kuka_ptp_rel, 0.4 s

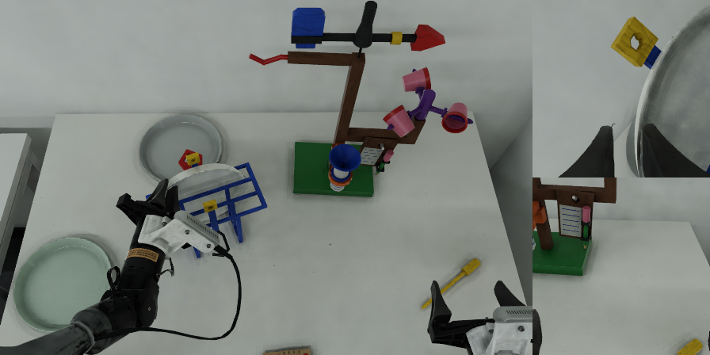R joints -4 14 -14 10 23 -11, 190 -295 212, 94 -2 -34, -1 -100 2, 87. L joints -30 86 -28 -29 -48 61, 379 175 187, 98 -12 -18, -21 -64 -74, 14. Camera -12 5 912, 50 0 -87, 0 -100 0

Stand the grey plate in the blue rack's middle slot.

R: GRIP(88.3)
L: PTP_REL {A1 -1.13, A2 -2.46, A3 2.28, A4 -1.24, A5 0.02, A6 0.84}
L: GRIP(13.5)
